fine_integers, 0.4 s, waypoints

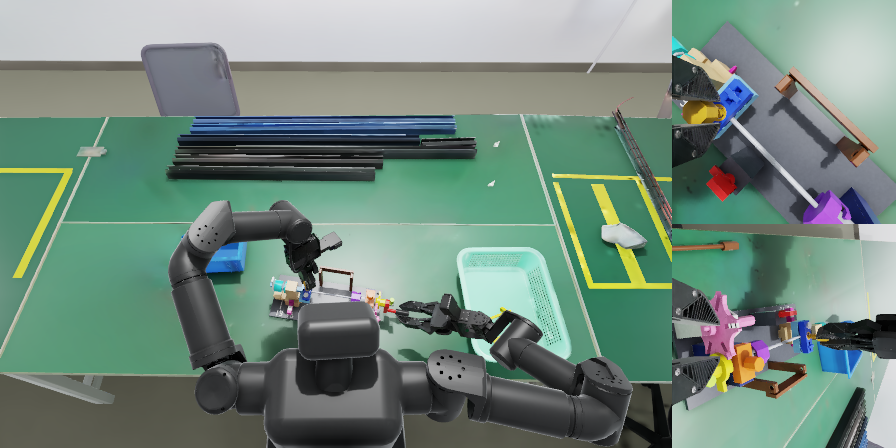R 286 -205 188, 32 81 -50, 93 -36 1, 30. L 389 96 160, -1 0 -100, -81 -58 1, 22. Camera -161 -12 1384, 54 1 -84, 1 -100 -1
28626,-20511,18754,-19091,-13192,-11153,3005,38853,9635,16014,27876,-14348,-74,2168

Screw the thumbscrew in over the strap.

28608,-20488,18729,-19095,-13198,-11134,3112,38879,9755,16066,27233,-15580,-75,0
